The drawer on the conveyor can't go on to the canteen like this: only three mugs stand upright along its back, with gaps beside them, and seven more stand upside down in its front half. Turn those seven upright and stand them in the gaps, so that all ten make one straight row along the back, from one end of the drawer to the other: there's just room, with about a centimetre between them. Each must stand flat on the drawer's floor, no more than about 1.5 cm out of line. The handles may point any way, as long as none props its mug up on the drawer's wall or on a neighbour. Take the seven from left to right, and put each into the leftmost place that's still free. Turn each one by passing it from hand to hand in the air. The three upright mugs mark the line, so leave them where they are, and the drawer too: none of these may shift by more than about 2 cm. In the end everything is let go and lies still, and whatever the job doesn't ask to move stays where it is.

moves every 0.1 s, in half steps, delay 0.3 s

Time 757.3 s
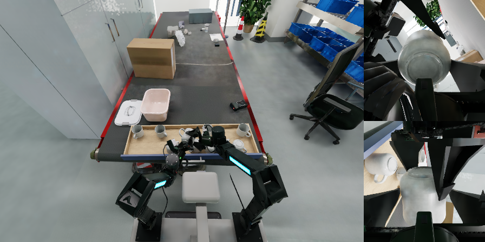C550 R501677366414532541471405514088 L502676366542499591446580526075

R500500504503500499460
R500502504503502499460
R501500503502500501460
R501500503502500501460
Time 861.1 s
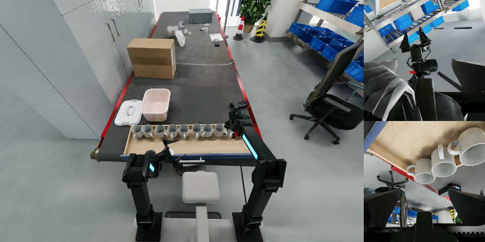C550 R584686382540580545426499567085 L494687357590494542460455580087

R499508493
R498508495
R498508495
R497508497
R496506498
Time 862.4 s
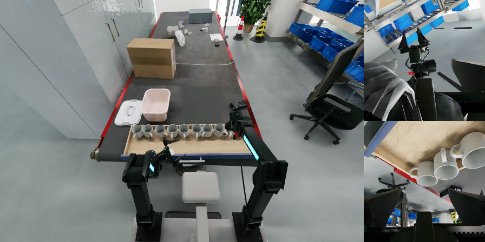C550 R584687381540581544426500567085 L494687357590494542460455580087

hold
hold
hold
hold
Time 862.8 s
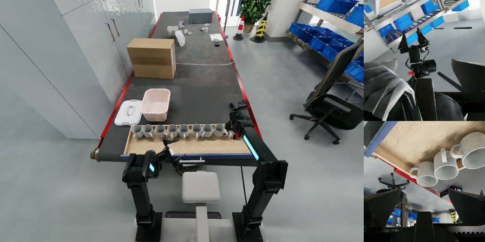C550 R584687381540581543426500567085 L494687357590494542460455580087

hold
hold
hold
hold
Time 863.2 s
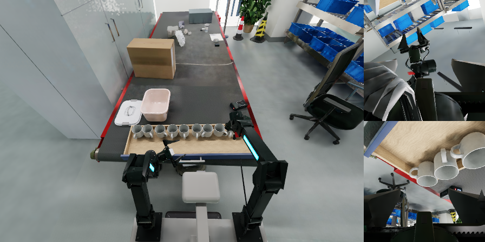C550 R584687381540581543426500567085 L494687357590494542460455580087

done
